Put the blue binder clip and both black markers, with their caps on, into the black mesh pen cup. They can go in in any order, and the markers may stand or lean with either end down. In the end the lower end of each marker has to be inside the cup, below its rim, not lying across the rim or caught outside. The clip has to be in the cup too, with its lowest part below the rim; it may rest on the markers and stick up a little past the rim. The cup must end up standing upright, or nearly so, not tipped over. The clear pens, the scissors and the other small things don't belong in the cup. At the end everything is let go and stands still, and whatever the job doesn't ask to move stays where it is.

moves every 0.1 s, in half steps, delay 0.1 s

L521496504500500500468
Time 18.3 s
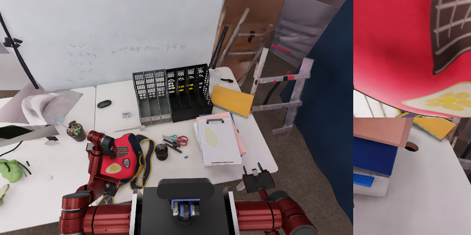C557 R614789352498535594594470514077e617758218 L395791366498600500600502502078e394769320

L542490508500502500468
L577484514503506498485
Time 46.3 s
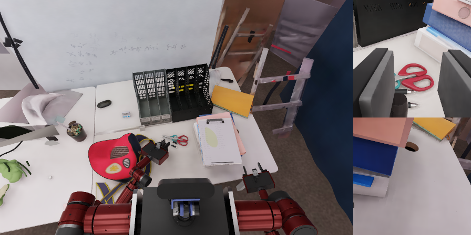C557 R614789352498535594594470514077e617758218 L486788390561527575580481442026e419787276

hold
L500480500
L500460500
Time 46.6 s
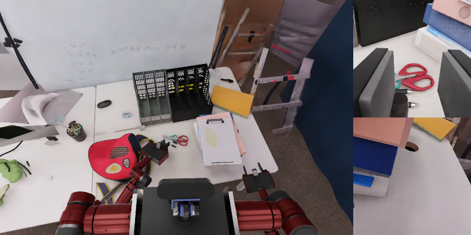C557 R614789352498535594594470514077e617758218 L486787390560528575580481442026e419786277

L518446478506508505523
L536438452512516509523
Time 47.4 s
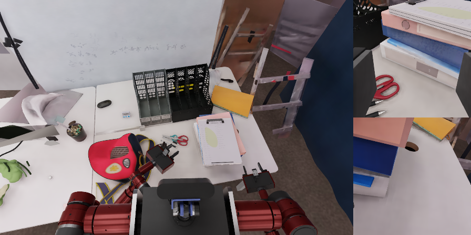C557 R614789352498535594594470514077e617758218 L499773372572526564566499425049e414787277

hold
hold
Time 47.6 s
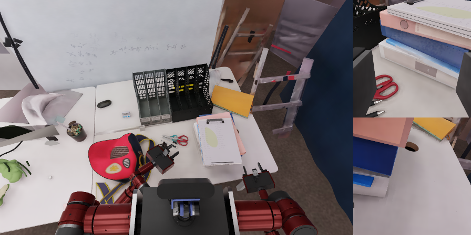C557 R614789352498535594594470514077e617758218 L499774372573526564566500425049e414788277

hold
hold
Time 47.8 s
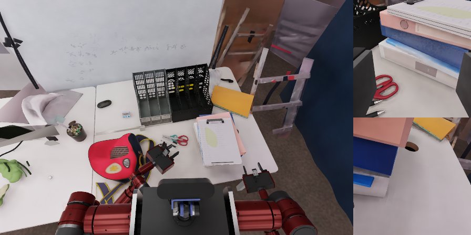C557 R614789352498535594594470514077e617758218 L499774372573526564566500425049e414788277

hold
hold
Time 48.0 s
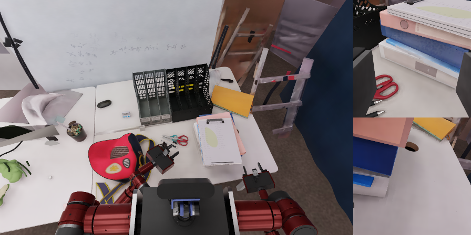C557 R614789352498535594594470514077e617758218 L499774372573526564566500425049e414788277

hold
hold
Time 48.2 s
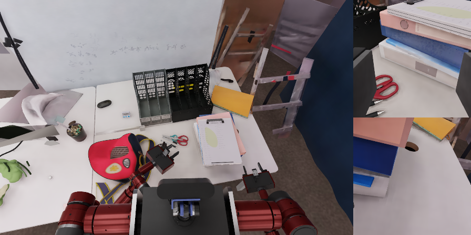C557 R614789352498535594594470514077e617758218 L499774372573526564566500425049e414788277

hold
hold
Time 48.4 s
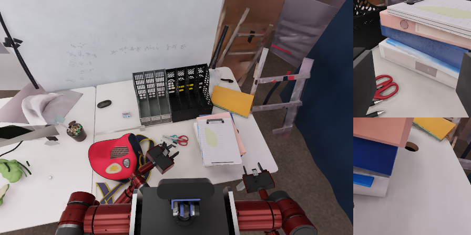C557 R614789352498535594594470514077e617758218 L499774372573526564566500425049e414788277

hold
hold
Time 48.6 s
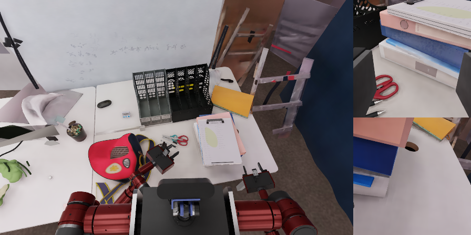C557 R614789352498535594594470514077e617758218 L499774372573526564566500425049e414788277

done
